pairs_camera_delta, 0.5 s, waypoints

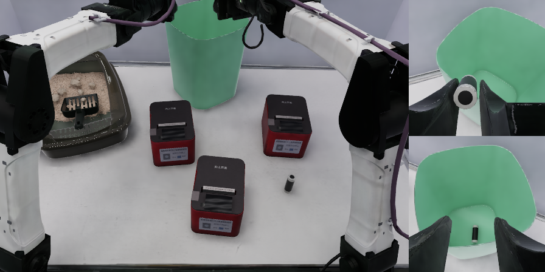R 51 -314 816, -40 -50 77, 91 -28 30, 47. L -84 -318 831, 34 -57 75, 94 22 -25, 18. Camera 699, 2 -69 -72

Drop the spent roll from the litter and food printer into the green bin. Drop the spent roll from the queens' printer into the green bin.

R: position x=+40 y=+65 z=-35 rotation rx=-6.1 ry=+2.0 rz=-2.3 grip=+1 | L: position x=+53 y=-31 z=+37 rotation rx=+8.6 ry=+3.3 rz=+1.8 grip=-18
